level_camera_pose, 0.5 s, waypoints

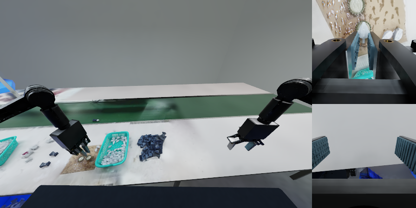R 444 467 272, -1 100 2, 100 1 -5, 84. L -399 491 266, -1 100 0, 20 0 98, 12. Base. Camera 559, 0 54 84, 100 1 0
R611617318499600502600501495084 L400623317499600500520500598012 B500500500

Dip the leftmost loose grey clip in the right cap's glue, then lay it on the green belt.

L400618317499600500520500598008
